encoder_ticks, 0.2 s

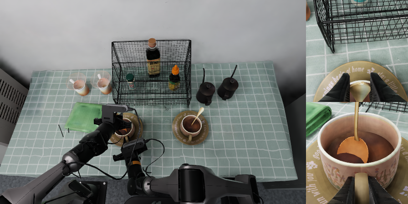R joints 86 130 -72 88 -60 -40, 213 147 53, 86 28 -42, 31 -95 1, 11. L joints -33 72 -32 49 19 -68, 291 170 150, 68 -13 -72, -16 -99 2, 16. Camera 0 -2 873, 43 3 -90, -2 -100 -5
3032,3532,1231,3050,1369,1593,11,1674,2865,1685,2610,2260,1272,16

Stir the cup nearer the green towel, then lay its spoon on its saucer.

3032,3532,1231,3050,1369,1593,0,1622,2892,1668,2670,2289,1175,0
